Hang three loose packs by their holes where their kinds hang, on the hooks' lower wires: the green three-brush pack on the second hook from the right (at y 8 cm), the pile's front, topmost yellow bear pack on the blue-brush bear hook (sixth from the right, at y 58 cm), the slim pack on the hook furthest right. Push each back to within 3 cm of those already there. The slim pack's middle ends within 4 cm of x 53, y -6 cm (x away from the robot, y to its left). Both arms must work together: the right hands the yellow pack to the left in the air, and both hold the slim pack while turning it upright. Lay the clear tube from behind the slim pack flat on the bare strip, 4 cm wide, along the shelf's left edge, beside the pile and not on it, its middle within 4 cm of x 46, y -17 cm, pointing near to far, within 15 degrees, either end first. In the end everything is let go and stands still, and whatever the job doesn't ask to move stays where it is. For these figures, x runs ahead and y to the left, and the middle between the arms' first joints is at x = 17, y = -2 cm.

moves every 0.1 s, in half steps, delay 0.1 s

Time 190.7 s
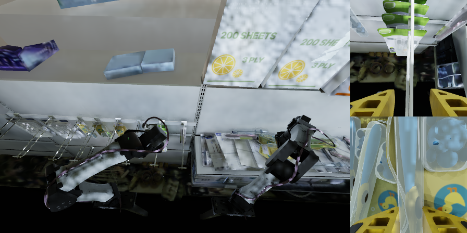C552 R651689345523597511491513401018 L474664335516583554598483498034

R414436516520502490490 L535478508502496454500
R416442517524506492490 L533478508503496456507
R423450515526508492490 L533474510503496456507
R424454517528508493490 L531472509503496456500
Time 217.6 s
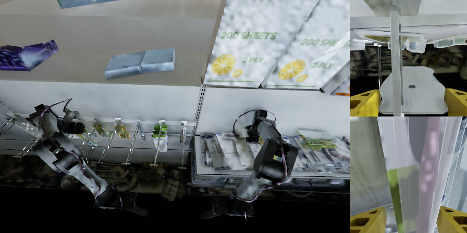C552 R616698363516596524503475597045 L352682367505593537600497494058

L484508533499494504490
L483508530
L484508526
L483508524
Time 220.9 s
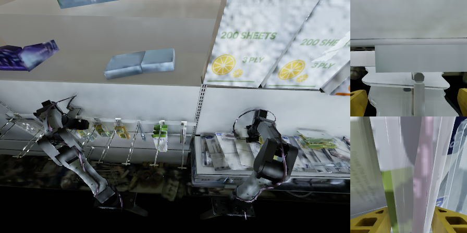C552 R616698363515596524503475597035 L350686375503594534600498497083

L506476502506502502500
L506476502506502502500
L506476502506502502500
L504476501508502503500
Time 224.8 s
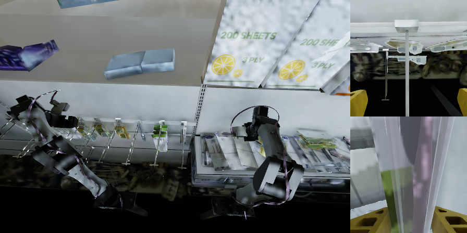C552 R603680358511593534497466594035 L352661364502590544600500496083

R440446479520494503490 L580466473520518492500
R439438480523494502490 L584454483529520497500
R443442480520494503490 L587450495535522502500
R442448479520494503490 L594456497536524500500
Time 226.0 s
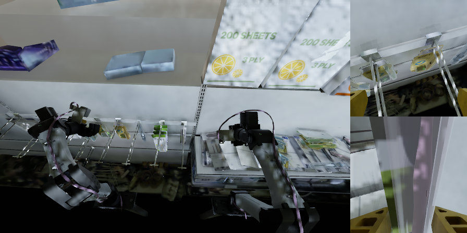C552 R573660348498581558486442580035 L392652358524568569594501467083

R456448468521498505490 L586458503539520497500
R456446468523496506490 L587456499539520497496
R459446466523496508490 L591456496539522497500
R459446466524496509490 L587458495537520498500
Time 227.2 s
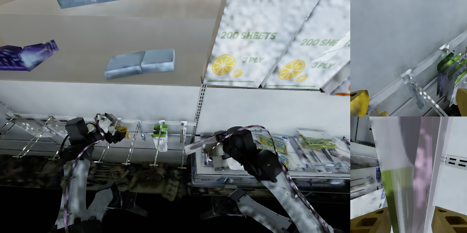C552 R547644331474564572477423560035 L432642352553535577577517439080

R472422471530500517490 L570468465534520495500
R472414471531500521490 L564466463534520495500
R472410471532502522490 L563464461536518496500
R475412474530502523490 L555468464534516495500
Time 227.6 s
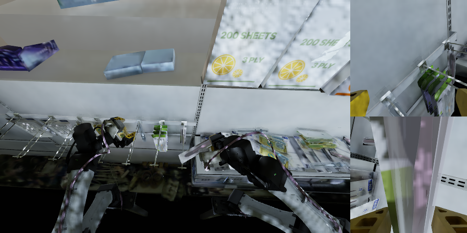C552 R537638323464556575474417550035 L447639345567522571566525430080

R495424490524508521490 L555468460534516493500
R513438507519514519490 L555466460536514494500
R519448513515516518490 L547470464532512492500
R515452512515512518490 L546468461535512491495
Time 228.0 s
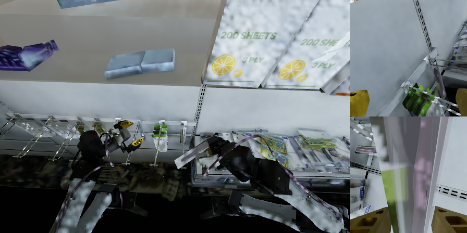C552 R534633320460551577475414544035 L458636336578511562556535424080

R512452508513510517490 L545466457536512489495
R510452508513510517490 L539466461534510489500
R511458506512508515490 L541462457534512487500
R507470505509506512490 L541460457537510486500
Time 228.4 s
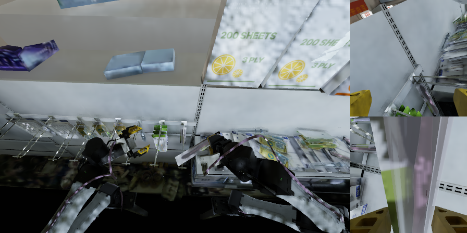C552 R535630321461546580479411541035 L468635328586502551546543422075

R503486503504502506490 L536464460534508487500
L538462454537508486500
L535458455538506484500
L534460457536506483500
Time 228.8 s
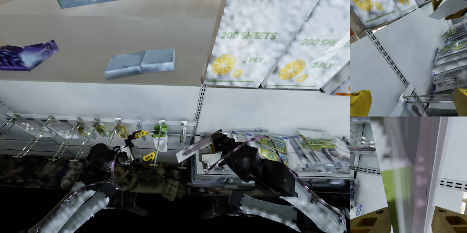C552 R535627321461542582484409539035 L476633321591494541538549422075

L535460455536506483500
L539462456534504482500
L541468455533504484500
L521472476524498485500
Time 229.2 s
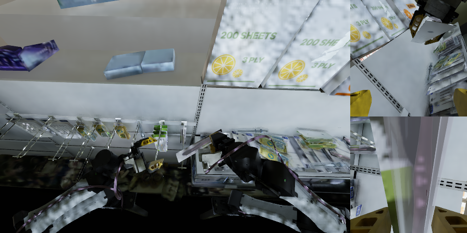C552 R535627321461542582484409539034 L486629309595484526530560426075

L512474485522494485500
L510472484520494486500
L514476478519496488500
L511480481517496489500
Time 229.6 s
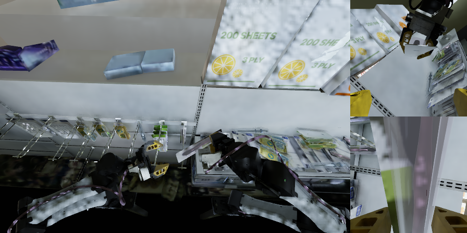C552 R535627321460542582484409539034 L492628303596480519528566430075

L506480489513494488500
L500478494511492487500
L499480496508494488500
L498482495508494488500
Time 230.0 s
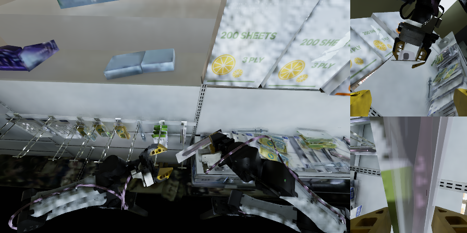C552 R535627321460542581484409539034 L495627300596478516527569433075

L498482495508494490500
L498482493508496490500
L497482497506494489500
L492482504504494489500
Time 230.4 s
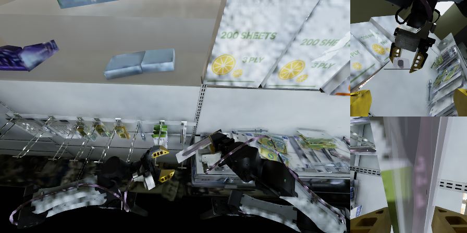C552 R535627321460542581483409539034 L497627298597478514526572435075

L490480505504492489500
L487480506504492489500
L487482506501492490500
L487482506501494490500
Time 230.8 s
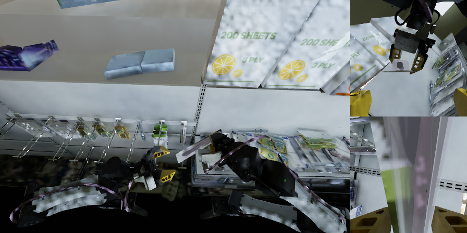C552 R535627321460542581483409539034 L497627298596477514527572436075

L488488504501496492500
L492494504
L497500503
L497498501
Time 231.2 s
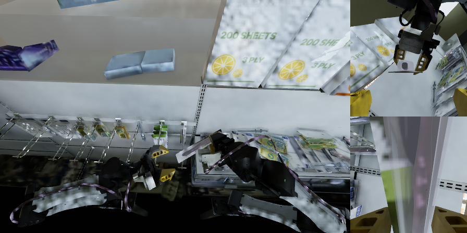C552 R535627321460542581483409539034 L497626298595475515529572437075

hold
hold
hold
hold
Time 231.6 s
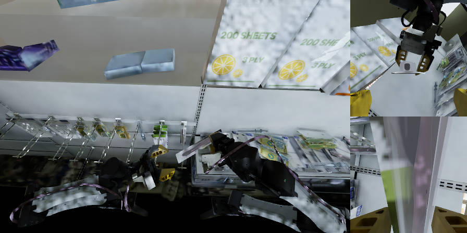C552 R535627321460543581483410539034 L496625298595473516530572437075

hold
L516494503
L531486509
L542476513
L543468515
L526462509502498494500
L520460505503498492500
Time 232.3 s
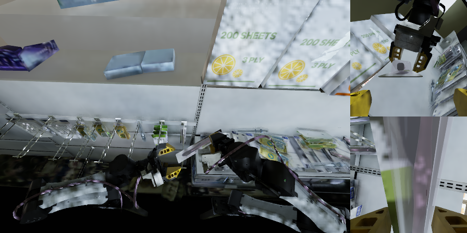C552 R535627321460543581483410539034 L503627301596478516527572436075

L516454502503498491500
L521460501503500492500
L516470502504500495500
L515472501504500495500
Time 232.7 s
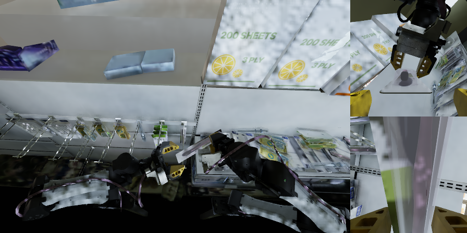C552 R535627321460543581483410539034 L506625301596477517528571436075

L515470501505500493500
L516468502505500493500
L518468502505498493500
L513468500504498495500
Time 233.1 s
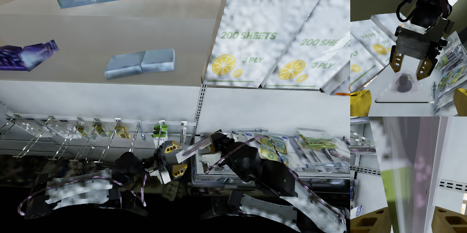C552 R535627321460543581483410539034 L508624302596477517528571436075

L507470498504500495500
L503472499504500495500
L503478499504500495500
L503478499504500495500
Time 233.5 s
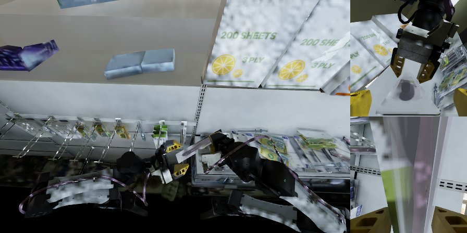C552 R535627321460543581483410539034 L509623302596476517529571436075

L503478499
L503480499
L501486498
L501494498
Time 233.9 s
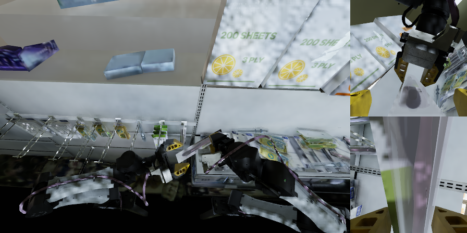C552 R535627321460543581483410539034 L509621302595474517530571437075

hold
L502502501500500500460
L502502501500500500460
L500502500500500500472
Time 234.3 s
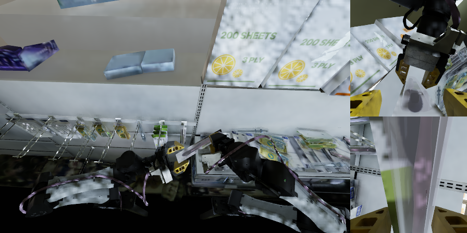C552 R535627321460542581484409539034 L510620302595474516530571437047

L497500501500498500491
L497500501500498500492
L497500501500498500492
hold
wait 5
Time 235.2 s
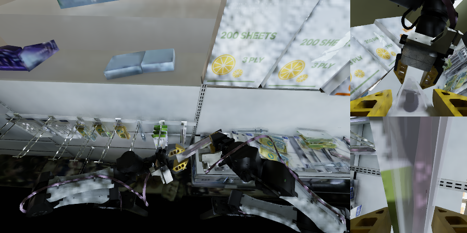C552 R535627321460542582484409539034 L510621302595474516530572437037

hold
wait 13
R495520490495502507490 L496508494495502509490
R490540480490504516490 L490514486492504516490
R484562469484508526490 L484526479486506527490
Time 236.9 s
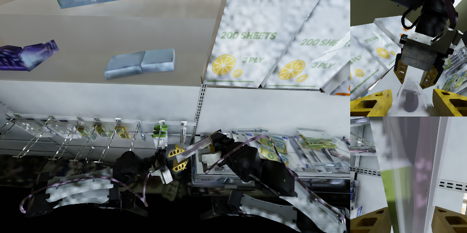C552 R534628320460542581486409540034 L509621301596476517529572436037

R479574463482510532490 L483530475482508534490
R482564468483510530490 L488524479485508531490
R482564468482510532490 L489524477482508532490
R479568465482510532490 L487526476480508533490
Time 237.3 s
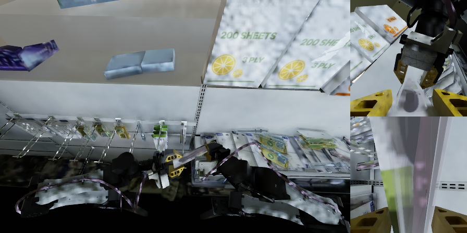C552 R531638315456542579500411546034 L507626297599491514516570431037

R478562467483510530490 L488524479482506532490
R474564465482510532490 L487526478482506534490
R470568464480510533490 L487528478479506535490
R473564467483508530490 L490526481482506532490
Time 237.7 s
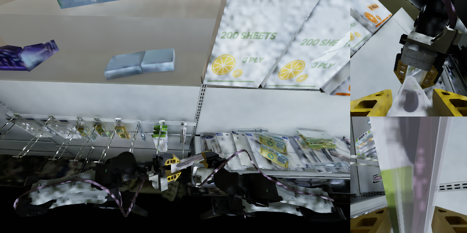C552 R527647309452540578516417553034 L504630294599508511503566425037

R470564466480510531490 L488528479480506533490
R467568463480510533490 L488532479480506533490
R470562466483510530490 L490528480480506531490
R467566463482510532490 L490532480480506533490
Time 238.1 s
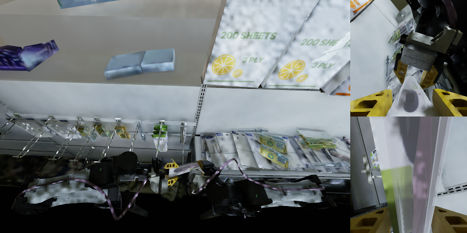C552 R522657303448539576530425559034 L502635290597525507490559420037

R465568460482510534490 L491532478479506535490
R468560465483510530490 L492530480482506532490
R465562462482510532490 L492534480480506533490
R461564461482510534490 L493536478479506535490
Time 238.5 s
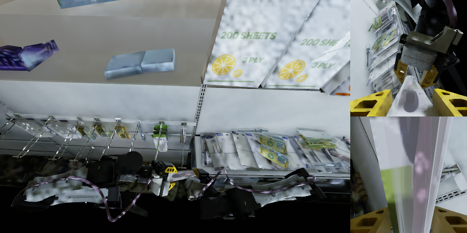C552 R517666298444537575544436564034 L500640287591541501479550416037

R464560464482508532490 L494534481480506531490
R463560461482508534490 L495536479480504533490
R458560457481508536490 L494536476477506534490
R463552461484508533490 L495530477480504531490
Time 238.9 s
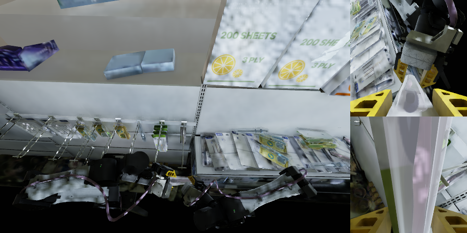C552 R512674293442535574553448566034 L499646284584553495470540414037

R459554460482508534490 L495534477478504532490
R458556457481508536490 L498536476478504532490
R465550462482506532490 L501530479479504529490
R462548459482506534490 L502534477479502531490
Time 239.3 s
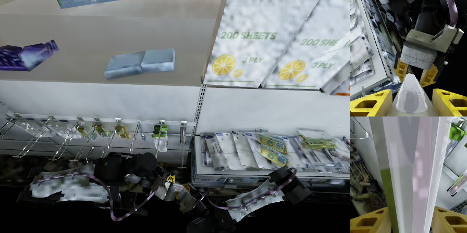C552 R505684285440530574565465567034 L496653280572568486459526412037

R457550455480506538490 L502534475476502532490
R461542461484506533490 L502530477477502528490
R464538464485506531490 L501528479478500526490
R466530465485504531490 L503522480479500524490
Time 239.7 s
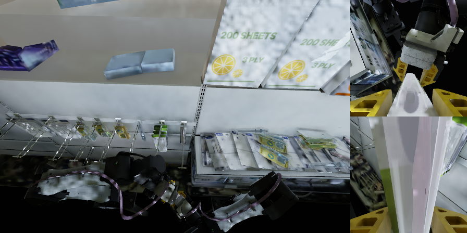C552 R499692279438527574571481567034 L495660277559578479453512412037

R473520474489504524490 L503512484483498519490
R483508483492502516490 L504502489485498512490
R491498490497500509490 L505492493490496505490
R494496494498500506490 L506490496490494503490
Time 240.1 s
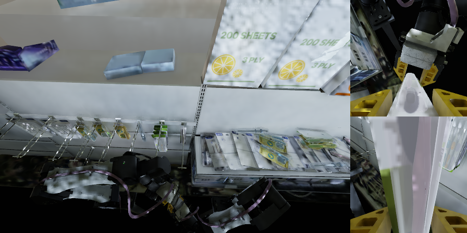C552 R496696276437525573574490567034 L495664275552581475451504413037

R496496494498500506490 L505490498491494501529
R496498494498500506490 L505490498491496501529
R495498496 L504494495493498502520
R496496499 L500502494494500504500
